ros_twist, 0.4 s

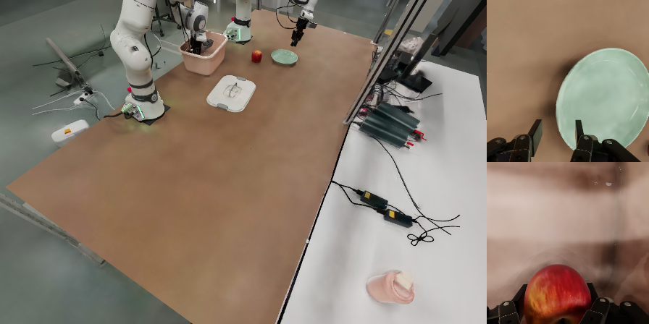R -86 -17 25, -16 -21 -97, 15 -97 18, 68. L 432 522 78, -8 -34 -94, -20 -92 34, 42. Camera 856 -1156 868, -24 55 -80, 88 47 6

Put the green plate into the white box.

right_twist: {linear: {x: 0.021, y: 0.030, z: 0.078}, angular: {x: 0.00, y: 0.00, z: 0.00}}
right_gripper: {position: 0.028}
left_twist: {linear: {x: 0.001, y: -0.010, z: -0.048}, angular: {x: 0.00, y: 0.00, z: 0.00}}
left_gripper: {position: 0.042}
